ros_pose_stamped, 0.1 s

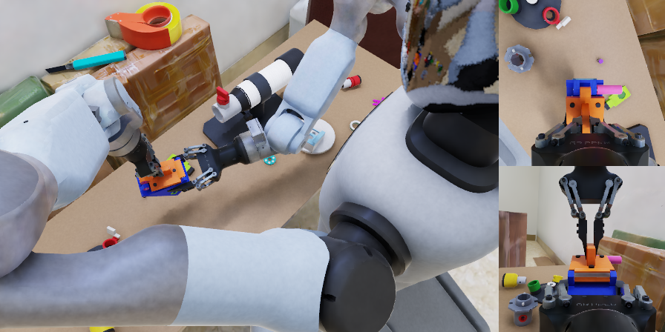R 430 167 614, 44 89 -13, 90 -42 11, 60. L 430 179 656, 1 -25 -97, 90 -43 11, 12. Camera -15 357 1415, 36 -37 -86, -72 -70 0
right_pose: {position: {x: 0.4296, y: 0.1671, z: 0.6135}, orientation: {x: -0.615, y: -0.433, z: -0.578, w: 0.318}}
right_gripper: {position: 0.0600}
left_pose: {position: {x: 0.4302, y: 0.1789, z: 0.6557}, orientation: {x: 0.842, y: 0.525, z: -0.063, w: 0.107}}
left_gripper: {position: 0.0119}

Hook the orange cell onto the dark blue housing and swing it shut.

right_pose: {position: {x: 0.4287, y: 0.1683, z: 0.6145}, orientation: {x: -0.611, y: -0.432, z: -0.582, w: 0.319}}
right_gripper: {position: 0.0191}
left_pose: {position: {x: 0.4292, y: 0.1791, z: 0.6547}, orientation: {x: 0.841, y: 0.525, z: -0.070, w: 0.111}}
left_gripper: {position: 0.0000}
